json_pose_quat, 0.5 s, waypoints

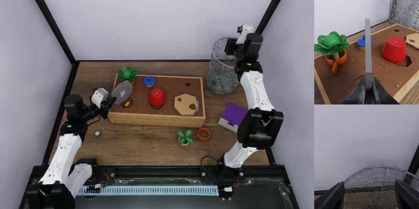R 534 -364 365, 98 -6 -20, -6 -100 1, 55. L 291 201 236, 70 -66 -26, -68 -73 1, 5. Camera -177 4 938, 53 0 -85, -1 -100 0
{"right": {"position": [0.534, -0.364, 0.365], "rotation": [0.023, 0.775, -0.022, 0.631], "gripper": 0.055}, "left": {"position": [0.291, 0.201, 0.236], "rotation": [0.227, 0.740, -0.290, 0.564], "gripper": 0.005}}

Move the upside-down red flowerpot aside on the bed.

{"right": {"position": [0.434, -0.198, 0.312], "rotation": [-0.015, 0.852, 0.049, 0.521], "gripper": 0.087}, "left": {"gripper": 0.000}}
